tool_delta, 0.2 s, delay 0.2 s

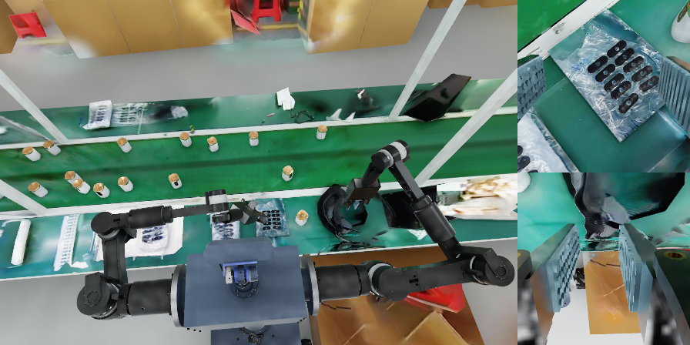R 366 1118 487, 1 100 1, 100 -1 5, 27. L -16 1207 511, 35 83 44, 78 -1 -62, 71. Camera 1398, -1 87 50, 100 1 0

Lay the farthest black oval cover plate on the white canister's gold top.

R500500500500500500499 L490432421507489490501
